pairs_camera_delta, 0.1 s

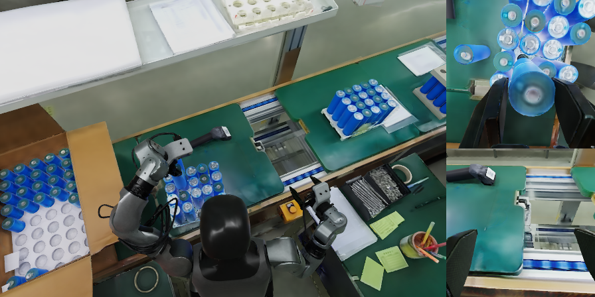R 279 125 956, -43 -62 66, 90 -38 23, 82. L -145 63 849, 30 33 90, 44 78 -43, 37. Camera 1059, -1 -48 -88

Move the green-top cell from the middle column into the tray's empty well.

R: position x=+0 y=+0 z=+0 | L: position x=+2 y=+12 z=+19 rotation rx=-0.3 ry=+3.2 rz=+5.4 grip=-16
